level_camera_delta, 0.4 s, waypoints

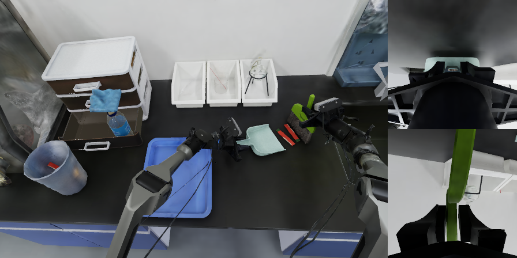R 376 709 585, -29 31 91, -94 7 -32, 16. L 127 808 501, 79 56 24, -31 2 95, 26. Camera 852, -7 81 59, 100 9 0

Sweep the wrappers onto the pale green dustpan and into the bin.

R501504501499500500494 L500508503502499502474
